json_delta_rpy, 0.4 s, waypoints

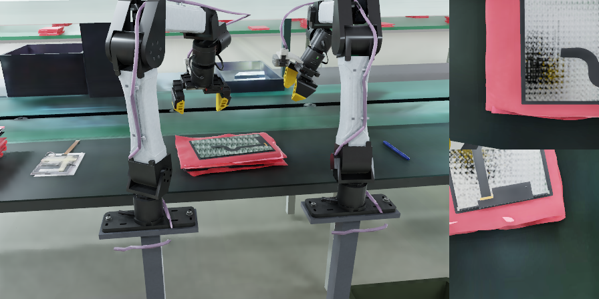R 364 -180 193, 12 46 -88, 99 -2 13, 94. L 273 96 179, 29 7 -96, 17 -99 -2, 93. Camera -805 158 522, 91 -11 -40, -12 -99 0

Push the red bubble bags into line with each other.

{"right": {"position": {"x": 0.0, "y": 0.0, "z": 0.1}, "grip": 1.00}, "left": {"position": {"x": 25.9, "y": 31.1, "z": 32.2}, "rotation": {"roll": -0.6, "pitch": -1.1, "yaw": -2.8}}}
